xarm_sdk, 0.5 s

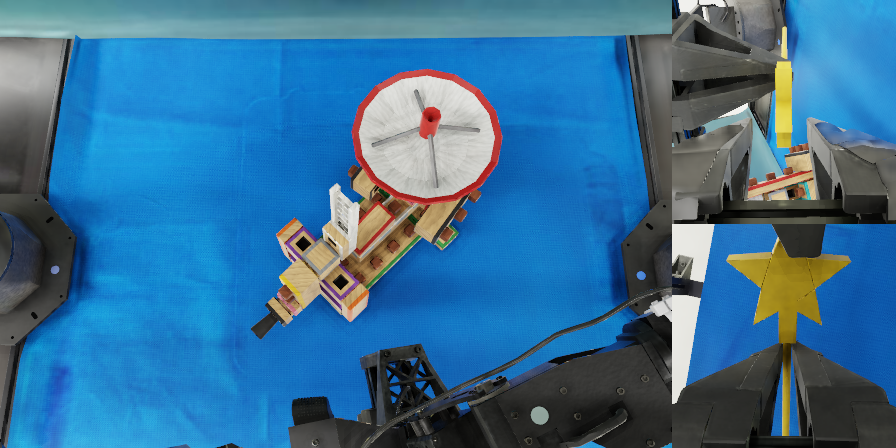R -207 -25 210, -12 39 -91, 98 21 -4, 4. L -222 42 232, 16 -90 -41, -14 39 -91, 29. Camera -174 -5 791, 30 2 -95, 2 -100 -2
right.set_servo_cartesian([-206.6, -25.2, 209.7, -177.4, -24.1, 100.8])
right.set_gripper_position(44)
left.set_servo_cartesian([-221.7, 41.8, 232.4, -114.2, -3.4, -168.4])
left.set_gripper_position(349)

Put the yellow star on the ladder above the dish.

right.set_servo_cartesian([-206.4, -25.2, 209.6, -177.4, -24.1, 100.8])
right.set_gripper_position(0)
left.set_servo_cartesian([-220.3, 28.4, 224.4, -114.0, -2.5, -168.8])
left.set_gripper_position(352)
